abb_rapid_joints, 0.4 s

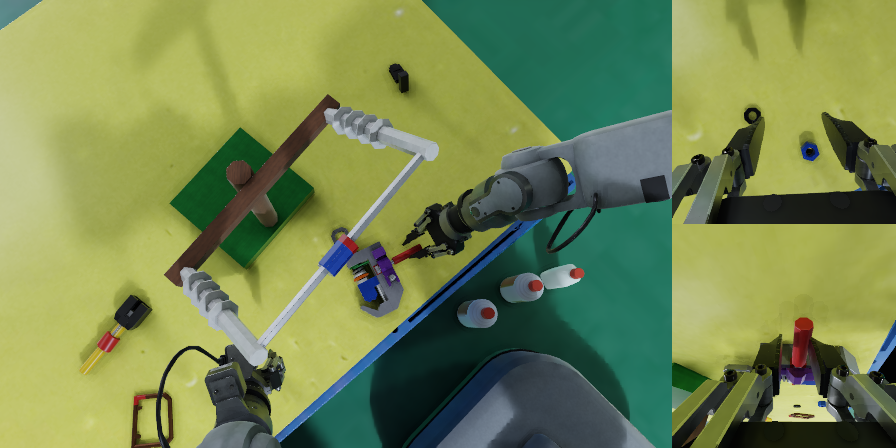R joints -150 -44 81 95 -116 19 18, 470 -98 30, 14 49 -86, -97 25 -2, 25. L joints -31 -34 90 -100 -106 37 -18, 510 236 67, 29 -15 -95, -45 -89 0, 52. Camera 463 91 957, 14 -13 -98, -67 -74 0
T_ROB_R: MoveAbsJ [-150.5,-44.3,80.8,95.4,-116.3,18.9,17.5], vmax, fine, tool0;
T_ROB_R: g_MoveTo 25.3;
T_ROB_L: MoveAbsJ [-30.7,-34.1,90.5,-99.7,-105.8,37.5,-18.2], vmax, fine, tool0;
T_ROB_L: g_MoveTo 51.6;

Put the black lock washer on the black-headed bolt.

T_ROB_R: g_MoveTo 25.7;
T_ROB_L: MoveAbsJ [-34.2,-35.7,95.8,-93.5,-102.6,38.8,-9.4], vmax, fine, tool0;
